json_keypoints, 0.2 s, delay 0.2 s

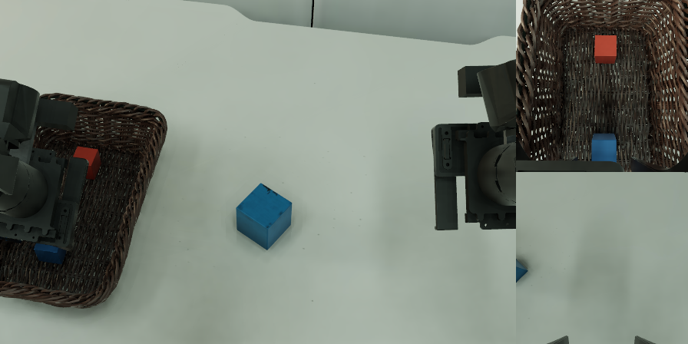R 275 -192 166, 57 10 -82, 16 -99 -1, 74. L 254 292 61, 45 -3 -89, -5 -100 0, 60. Camera -220 -23 860, 60 8 -79, 13 -99 0
{"right": {"points": [206.7, -204.1, 263.9, 267.0, -146.1, 166.0, 282.3, -238.4, 165.4]}, "left": {"points": [199.4, 295.4, 168.1, 251.8, 252.4, 61.3, 255.5, 332.4, 60.9]}}

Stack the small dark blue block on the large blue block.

{"right": {"points": [206.7, -204.1, 263.8, 267.1, -146.0, 166.0, 282.4, -238.5, 165.4]}, "left": {"points": [201.7, 295.4, 149.6, 250.4, 252.4, 41.1, 254.2, 332.3, 40.7]}}
